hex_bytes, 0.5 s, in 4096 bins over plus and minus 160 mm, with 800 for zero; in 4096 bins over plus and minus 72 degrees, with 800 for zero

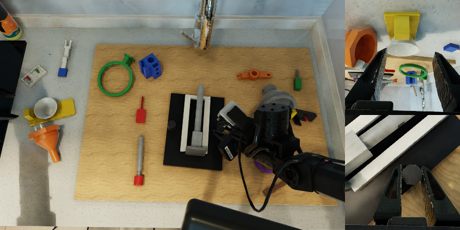R 124 664 210, -47 71 52, 74 0 68, 20. L -402 630 267, 48 86 15, -26 -3 97, 49. Camera 706, 0 93 36, 100 0 0

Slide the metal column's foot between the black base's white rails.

800800800800800800EF783580F8247F58048077AA
